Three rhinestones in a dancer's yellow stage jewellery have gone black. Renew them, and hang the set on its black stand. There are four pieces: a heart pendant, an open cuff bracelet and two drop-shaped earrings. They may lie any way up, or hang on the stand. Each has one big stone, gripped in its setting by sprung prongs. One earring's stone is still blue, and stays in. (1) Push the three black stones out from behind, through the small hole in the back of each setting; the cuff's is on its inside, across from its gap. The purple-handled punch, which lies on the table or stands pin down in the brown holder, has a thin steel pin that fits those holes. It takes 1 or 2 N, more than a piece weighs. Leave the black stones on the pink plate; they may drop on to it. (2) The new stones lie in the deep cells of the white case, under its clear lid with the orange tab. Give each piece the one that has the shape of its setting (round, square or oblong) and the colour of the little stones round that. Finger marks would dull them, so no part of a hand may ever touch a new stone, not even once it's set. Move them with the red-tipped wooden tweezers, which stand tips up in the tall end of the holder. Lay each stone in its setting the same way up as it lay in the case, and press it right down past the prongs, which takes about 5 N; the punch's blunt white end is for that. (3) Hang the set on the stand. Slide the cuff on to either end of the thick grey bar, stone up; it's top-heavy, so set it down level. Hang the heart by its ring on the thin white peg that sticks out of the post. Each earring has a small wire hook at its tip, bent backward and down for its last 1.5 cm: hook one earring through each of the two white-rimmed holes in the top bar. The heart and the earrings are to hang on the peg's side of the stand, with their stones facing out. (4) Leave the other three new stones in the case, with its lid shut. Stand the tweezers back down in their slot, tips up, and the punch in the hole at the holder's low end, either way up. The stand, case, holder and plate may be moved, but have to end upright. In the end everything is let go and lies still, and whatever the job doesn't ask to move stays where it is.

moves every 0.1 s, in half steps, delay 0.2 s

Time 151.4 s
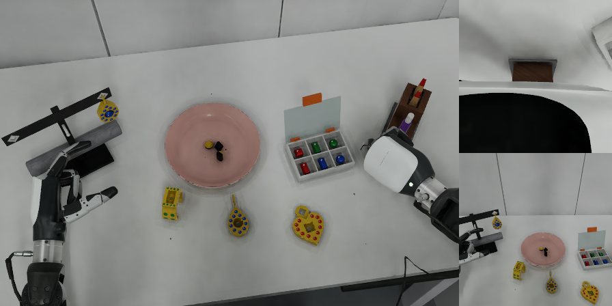C562 R584760384523583550410499544070e634716292 L443730363588489547452479585085e431756255

R506442501487512528500
R511444508489512531500
R513448510489512529500
R515452510489510529500
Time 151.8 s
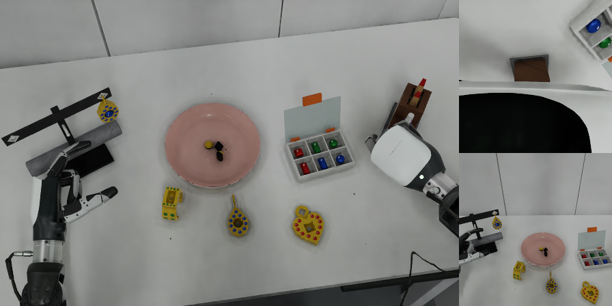C562 R584750383509591541416485552070e637712291 L443730363588489547452479585085e431756255

R515454508489510531500
R515460508489510531500e503498492
R517466509489510531500e503502492
R521474509489512533496
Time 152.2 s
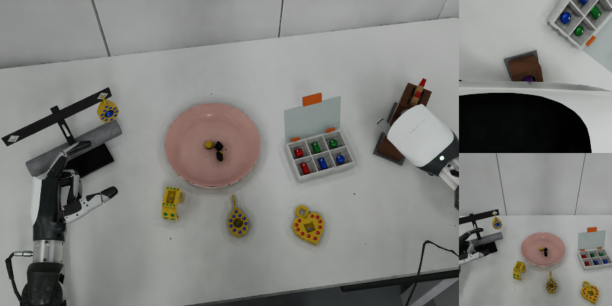C562 R585740384489594534425470559070e638709290 L443730363588489547452479585085e431756255

R521484507489512533500
R521486505489510533500
R521486507489508533500
R521492507489508533500
